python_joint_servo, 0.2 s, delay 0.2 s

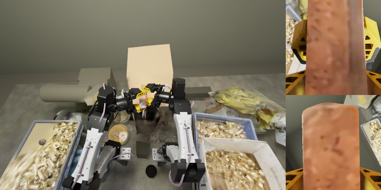R joints 0 59 64 -38 -68 85, 236 -12 547, 30 93 -21, -48 -4 -87, 54. L joints -13 45 60 -32 54 -102, 186 -8 575, 38 -91 -18, 46 2 89, 59. Camera -146 -20 1120, 55 2 -84, 3 -100 -1
right.servo_j([0.004, 1.037, 1.111, -0.667, -1.181, 1.483])
right.gripper.move(0.054)
left.servo_j([-0.219, 0.791, 1.053, -0.564, 0.942, -1.778])
left.gripper.move(0.059)

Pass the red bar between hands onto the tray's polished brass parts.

right.servo_j([0.007, 1.040, 1.112, -0.675, -1.184, 1.473])
right.gripper.move(0.038)
left.servo_j([-0.222, 0.797, 1.041, -0.564, 0.895, -1.784])
left.gripper.move(0.038)
